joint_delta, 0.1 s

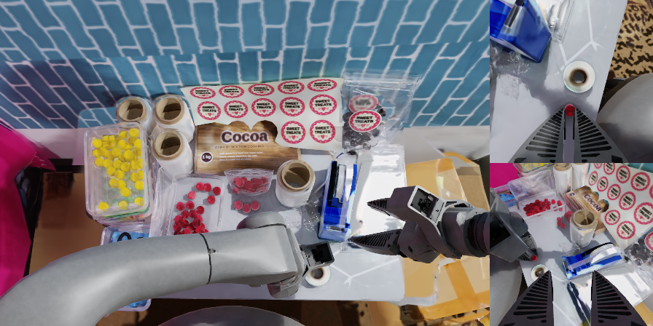R joints -31 -74 -13 -115 26 -55 66, 488 -275 167, 25 44 -86, 87 -50 0, 71. L joints -43 -4 115 -76 -103 59 4, 410 -126 20, 3 -11 -99, -97 -25 0, 14. Base. Camera 314 -74 954, 36 4 -93, 0 -100 -4

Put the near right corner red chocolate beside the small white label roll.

R500500500500500500500501 L499499501501498498501496 B500500500
